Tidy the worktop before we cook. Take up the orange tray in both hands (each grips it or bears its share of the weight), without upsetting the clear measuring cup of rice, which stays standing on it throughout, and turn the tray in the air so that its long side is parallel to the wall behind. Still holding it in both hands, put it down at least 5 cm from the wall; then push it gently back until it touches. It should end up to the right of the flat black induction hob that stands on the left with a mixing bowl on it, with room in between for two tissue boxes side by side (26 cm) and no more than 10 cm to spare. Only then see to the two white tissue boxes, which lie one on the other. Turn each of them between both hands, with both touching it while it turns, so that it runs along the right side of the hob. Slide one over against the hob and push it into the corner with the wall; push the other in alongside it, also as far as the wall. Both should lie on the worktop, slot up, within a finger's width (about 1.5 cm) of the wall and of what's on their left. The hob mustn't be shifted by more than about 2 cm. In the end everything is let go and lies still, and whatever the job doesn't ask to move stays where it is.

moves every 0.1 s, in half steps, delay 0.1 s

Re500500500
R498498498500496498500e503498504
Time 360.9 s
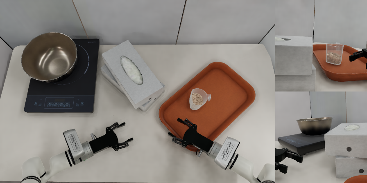C569 R526699292420521557558502581060e571637228 L484701289587522544546496411060e425638228

R494498499502492498500e503496506
R487494496502488498500e510494511
R498494498501486494500e504494512
R493492497503482491500e502494514
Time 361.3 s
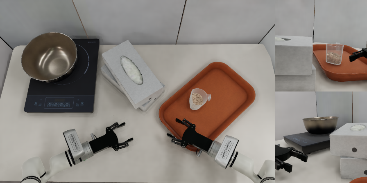C569 R525698291417522551553500585060e572636230 L484701289587522544546496411060e425638228

R489490496503480493500e506492515
R489490494503478491500e513488518
R495492495502476490500e509488519
R489488494504474489500e511486523
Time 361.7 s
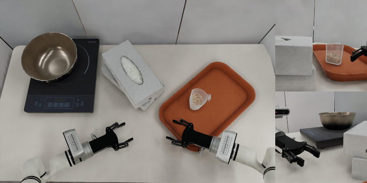C569 R522697289411527537538497592060e573634233 L484701289587522544546496411060e425638228

R495492491502474488500e509486521
R494490489502472490500e510484525
R498492484502470488500e512480528
R504494487502472484500e507484521
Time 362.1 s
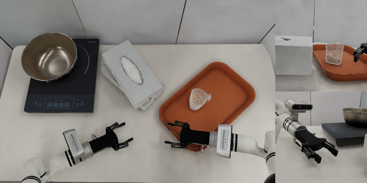C569 R520696285408536516514493599060e575630240 L484701289587522544546496411060e425638228

R504492483502472486500e504488516
R501492480500470486500e508480525
R509494480500470484500e510476529
R513494482500472484500e510476525
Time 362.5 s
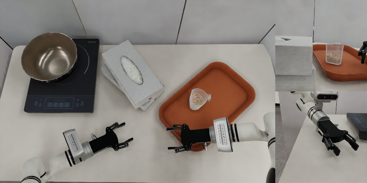C569 R521696280411546497493493600060e576627244 L484701289587522544546496411060e425638228

R519496479498474484500e508476523
R521496481498476484500e506476523
R523498480496478484500e505478521
R526496482498478484500e505476521
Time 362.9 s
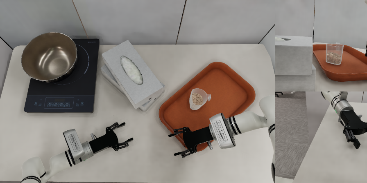C569 R524696274420556479474498596060e578622249 L484701289587522544546496411060e425638228

R528496484498480484500e507480517
R526496484496484486500e505480518
R526498486496486486500e503480518
R525496490496486488500e500482516
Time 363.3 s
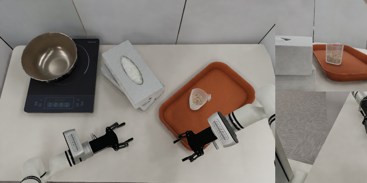C569 R530696270430563466460505592060e579618253 L484701289587522544546496411060e425638228

R523496492496490488500e498484514
R517496493499492490500e505490505
R515498494499494494500e505492503
R510500499e499492506
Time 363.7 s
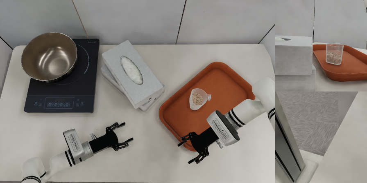C569 R534696267438568460454511588060e579616255 L484701289587522544546496411060e425638228

Re497496505
hold
hold
hold
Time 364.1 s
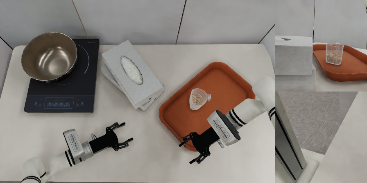C569 R535695268439568459454511588060e579615255 L484701289587522544546496411060e425638228

hold
Le500500500
L500498502e500500500
L501496506e498500502
L503494508e497498505
L504492512500498498500e495496507
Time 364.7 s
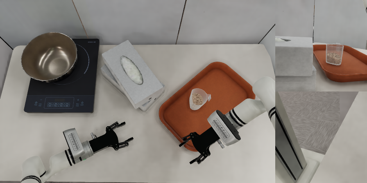C569 R535695268439568459454511588060e579615255 L484700289587522543545496411060e425638228

L504490514e492494513
L502490514499500496500e490494516
L500486516499498494500e491492520
L507482517e493496507
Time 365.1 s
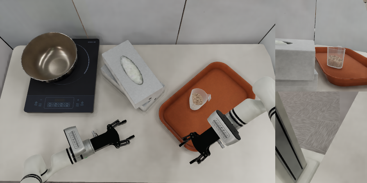C569 R535695268439568459454511588060e579615255 L485699291588520544546494411060e424638229

L509484517497500496500e492498501
L506488511495498493500e492494511
L508486513495498493500e492494513
L512484512495498493500e491496505
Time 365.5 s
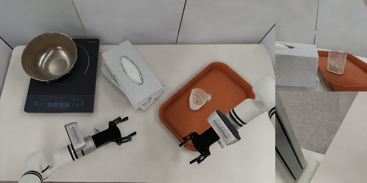C569 R535695268439568459454511588060e579615255 L487696293588518543545490411060e423637230

L509488509493498493500e491496505
L507494505491498493500e491496507
L509496505489498494500e491494507
L507498505487498494500e491494505
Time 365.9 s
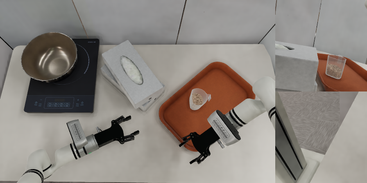C569 R535695268439568459454511588060e579615255 L490695294589517543545482413060e421636231

L504500501487496494500e491496505
L504504499487496494500e491496505
L500508498487496494500e495496507
L500508498487496496500e493496507
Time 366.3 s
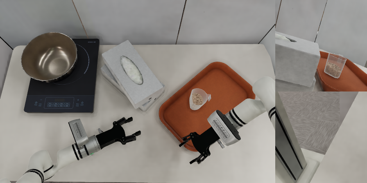C569 R535695268439568459454511588060e579615255 L490696293589518543546472416060e420635232

L505508495487498496500e486494502
L493512497486496498500e488496502
L495510497488496498500e488496500
L495512495490496500500e492496501
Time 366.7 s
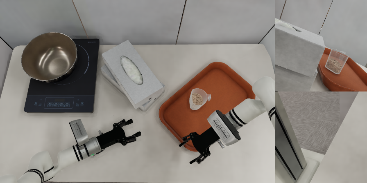C569 R535695268439568459454511588060e579615255 L491698292588520543547463420060e419635234

L493514497492496501500e496498503
L494508499494498499500e500498502
L496504499e502500502
L506498497e498498500
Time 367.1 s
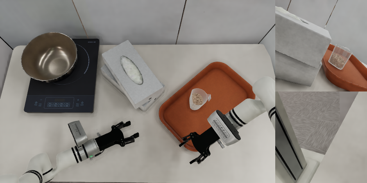C569 R535695268439568459454511588060e579615255 L489701291587523543549459423060e418634234

L506496497
L504496499
hold
hold
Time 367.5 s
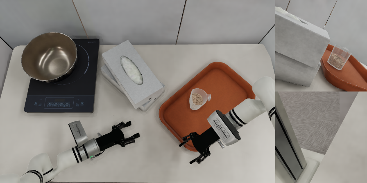C569 R535695268439568459454511588060e579615255 L489701291587522543549459423060e418634234

hold
R513498508508498499465 L504500501494496501466
R525498517516496498465 L507500503488494502466
R553500532531494491477 L503504504477488508478
